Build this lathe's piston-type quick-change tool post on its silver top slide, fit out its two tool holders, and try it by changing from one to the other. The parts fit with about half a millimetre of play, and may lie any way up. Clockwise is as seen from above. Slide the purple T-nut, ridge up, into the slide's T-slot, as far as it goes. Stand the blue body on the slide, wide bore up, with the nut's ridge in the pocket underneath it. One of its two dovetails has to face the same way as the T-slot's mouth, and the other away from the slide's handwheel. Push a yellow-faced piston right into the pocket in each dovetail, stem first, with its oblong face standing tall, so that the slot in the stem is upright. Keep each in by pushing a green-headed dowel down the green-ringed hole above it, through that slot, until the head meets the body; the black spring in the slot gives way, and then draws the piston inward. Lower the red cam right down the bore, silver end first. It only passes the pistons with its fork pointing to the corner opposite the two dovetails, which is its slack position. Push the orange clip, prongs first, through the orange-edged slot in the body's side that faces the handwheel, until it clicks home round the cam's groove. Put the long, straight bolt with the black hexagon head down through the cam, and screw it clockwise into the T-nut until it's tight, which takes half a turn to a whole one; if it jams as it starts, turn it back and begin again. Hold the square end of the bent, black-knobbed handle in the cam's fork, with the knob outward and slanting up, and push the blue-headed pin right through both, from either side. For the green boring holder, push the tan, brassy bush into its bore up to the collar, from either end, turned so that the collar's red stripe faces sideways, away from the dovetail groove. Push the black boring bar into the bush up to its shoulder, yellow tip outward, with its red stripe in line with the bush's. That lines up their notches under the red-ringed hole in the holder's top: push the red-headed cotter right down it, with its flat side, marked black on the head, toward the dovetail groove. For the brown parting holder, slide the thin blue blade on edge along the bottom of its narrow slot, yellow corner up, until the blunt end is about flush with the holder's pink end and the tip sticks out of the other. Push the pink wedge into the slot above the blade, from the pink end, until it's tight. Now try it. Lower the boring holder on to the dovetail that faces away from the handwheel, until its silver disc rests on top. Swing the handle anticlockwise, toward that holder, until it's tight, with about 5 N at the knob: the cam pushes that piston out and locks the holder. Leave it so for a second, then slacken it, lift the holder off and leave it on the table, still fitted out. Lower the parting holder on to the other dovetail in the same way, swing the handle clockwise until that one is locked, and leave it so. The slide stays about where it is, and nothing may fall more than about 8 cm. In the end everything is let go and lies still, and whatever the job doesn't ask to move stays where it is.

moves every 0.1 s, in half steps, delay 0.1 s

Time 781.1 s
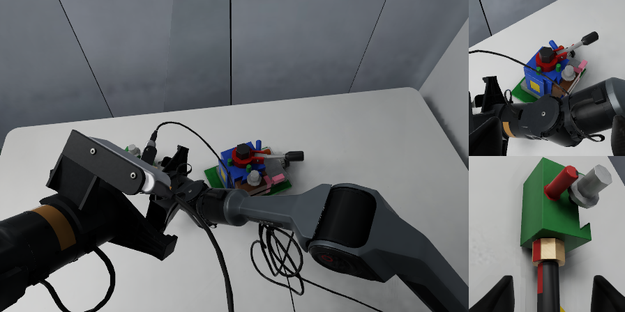C556 R458667342449561560534450579045 L479595294543560568585498448070

R482536530498500500494
R490532527
R494522527
R493516525
R491512523
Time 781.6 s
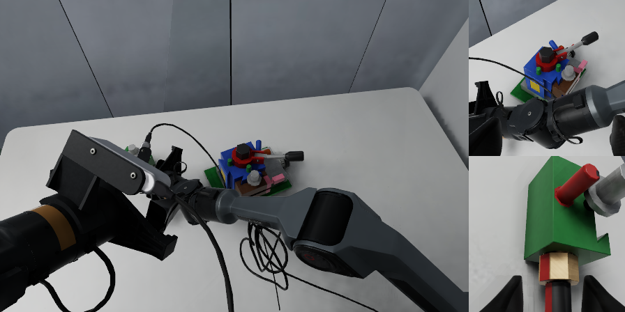C556 R454673345449562560533450580037 L479595294543560568585498448070

R493512519
R496512518
R500510516
R502506514
R504504513
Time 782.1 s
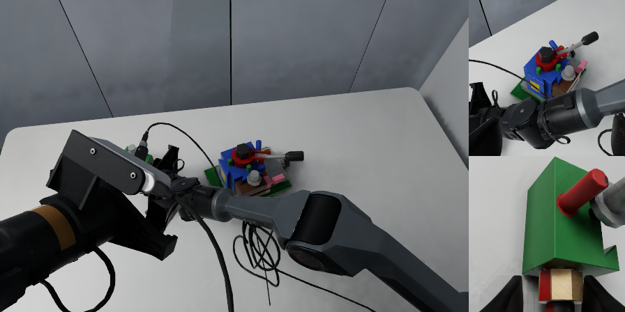C556 R452675347448562559532450580037 L479595294543560568585498448070

R505502511498504500463
R507502511498504500463
R507508507498504500474
R507506505498504500474
R507506505498504500474
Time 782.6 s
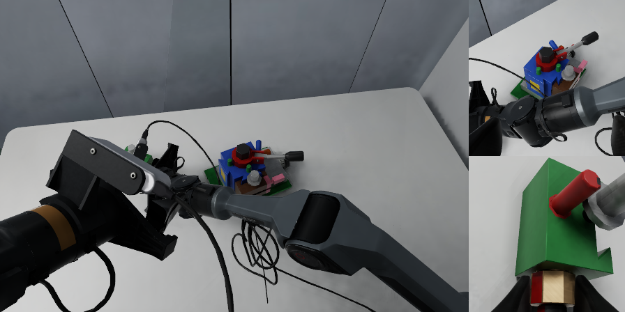C556 R451675348448562559533450580027 L479595294543560568585498448070

R504506503509504495490
R500506500519502490490
R499506504528502488490
R501504504532502484490
R501506504522502489490
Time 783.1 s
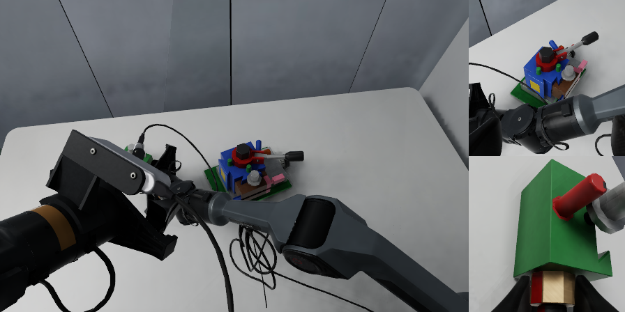C556 R451675349450557565531442575027 L479595294543560568585498448070

R504504503511502493490
R502504502
R502506502
R504506503
R504506501
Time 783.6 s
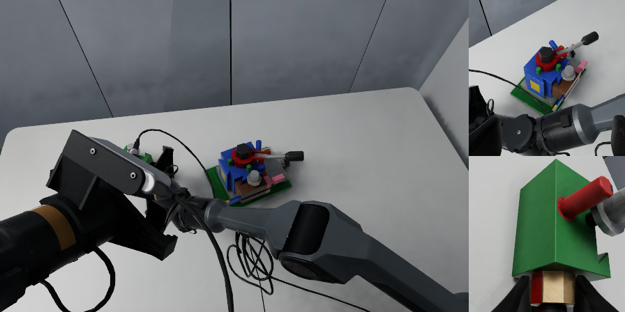C556 R451675349452554569529436571027 L479595294543560568585498448070

R504504501
R506506501
R504506501
R504504501
R504504501
R504504501
R502504500
R502504500500500500514
R502504500500500500509
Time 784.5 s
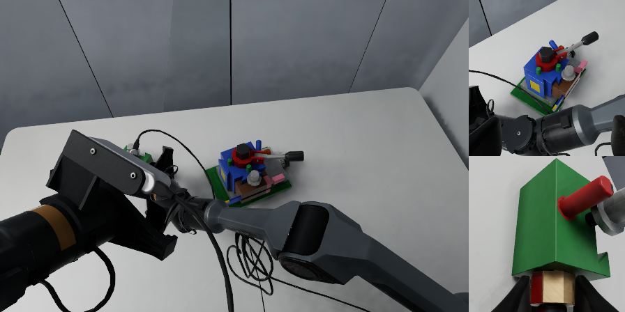C556 R451675349453554569529435570027 L479595294543560568585498448070

R507498491500500500507
R511486481
R523472465
R529458449
R517458460
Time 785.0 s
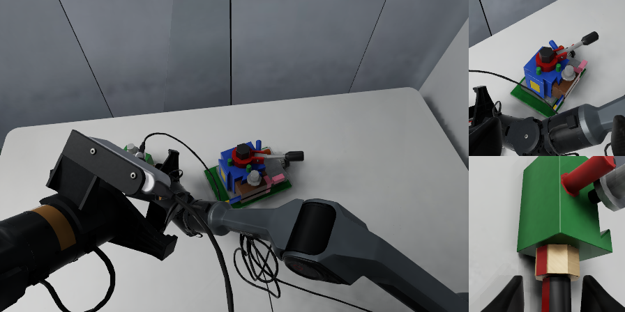C556 R455676346455556569529436571036 L479595294543560568585498448070

R499460478
R489460494503500506500
R488462500503500506500
R488464500503500506500
R488464500501500506500
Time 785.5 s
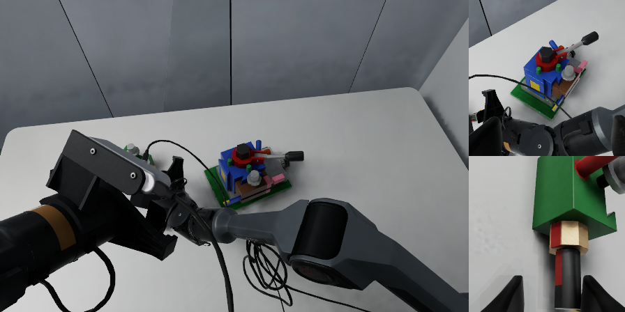C556 R458675342455556569528435571036 L479595294543560568585498448070

R488468500501500506500
R492478501
R494488499
R498496500
hold
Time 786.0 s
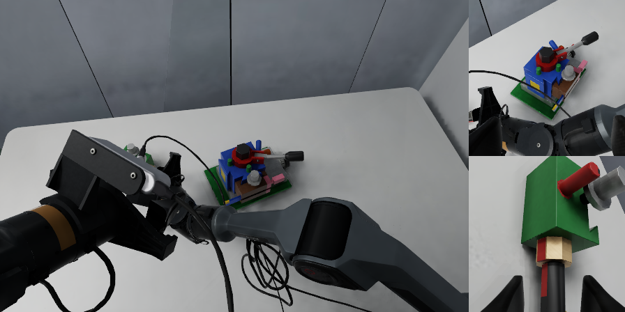C556 R456671342454555570529435570036 L479595294543560568585498448070

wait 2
R507472491
R515442482
R522420473
R524416469
R526420469
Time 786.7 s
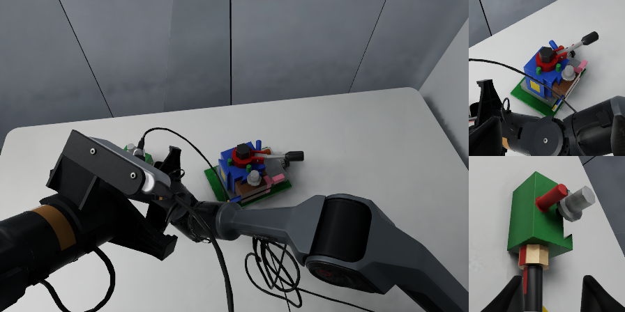C556 R457660340453554570531436570036 L479595294543560568585498448070

R528424469
R521456479499498494500
R514484488499498494500
R509508495499500494500
R508518497
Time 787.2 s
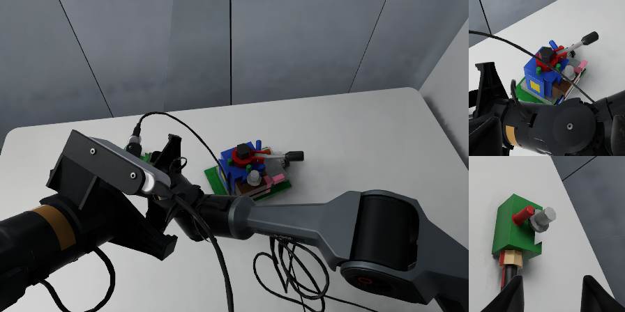C556 R460646336452553570531436570036 L479595294543560568585498448070

R506516499
R506516499
R504514499
R502512498
R502508500
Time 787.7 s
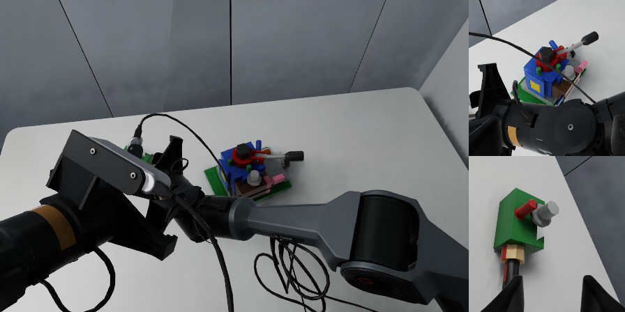C556 R461647335453554570530436570036 L479595294543560568585498448070

R500506500
R500506500
R500504500
hold
hold
hold
